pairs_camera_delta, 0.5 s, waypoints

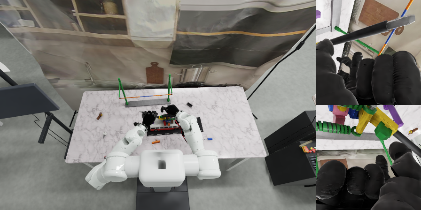R 34 65 1311, -80 42 44, 12 82 -55, 21, tips 4 -147 196, -6 -162 186, -12 -132 120, 20 -127 119, 24 -145 107. L -55 75 1263, 9 -5 99, 45 -89 -9, 42, tips -21 132 212, -13 177 198, -15 134 118, 3 130 110, 11 131 104. Camera 1382, -2 -52 -85

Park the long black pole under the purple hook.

R: position x=+0 y=+0 z=+0 grip=+3 thumb thumb_x=+1 thumb_y=-1 thumb_z=+0 index index_x=+0 index_y=+1 index_z=+0 ring ring_x=+0 ring_y=+0 ring_z=+0 | L: position x=+2 y=-4 z=-5 rotation rx=-3.0 ry=-0.9 rz=-4.1 grip=+3 thumb thumb_x=-1 thumb_y=-1 thumb_z=+0 index index_x=-1 index_y=+1 index_z=+0 ring ring_x=+0 ring_y=+0 ring_z=+0
